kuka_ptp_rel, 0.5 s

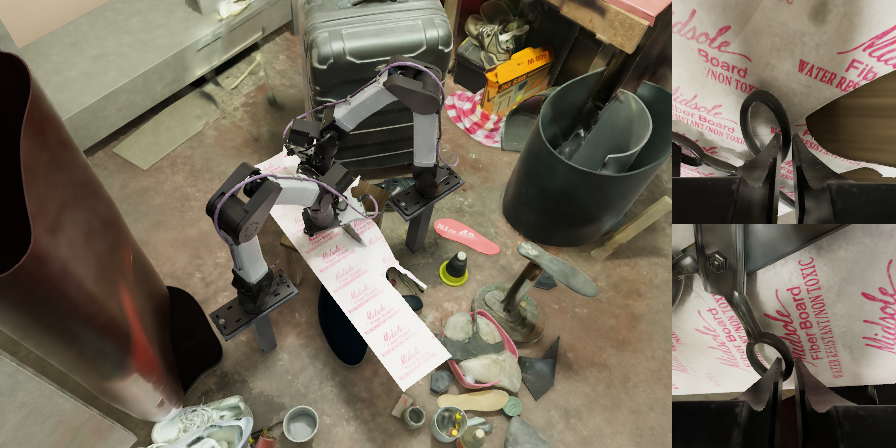R joints 102 89 41 -29 -3 35, -82 -42 304, -10 20 -97, 92 -36 -16, 9. L joints -135 97 48 -29 -7 30, -170 54 301, -6 -23 -97, -28 94 -21, 8. Camera 553 -438 1566, -42 31 -85, 59 80 0

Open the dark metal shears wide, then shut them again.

R: PTP_REL {A1 -3.75, A2 0.42, A3 0.48, A4 0.07, A5 -4.43, A6 -14.84}
R: GRIP(0.0)
L: PTP_REL {A1 4.46, A2 7.31, A3 10.94, A4 -6.86, A5 -0.91, A6 -15.23}
L: GRIP(0.0)
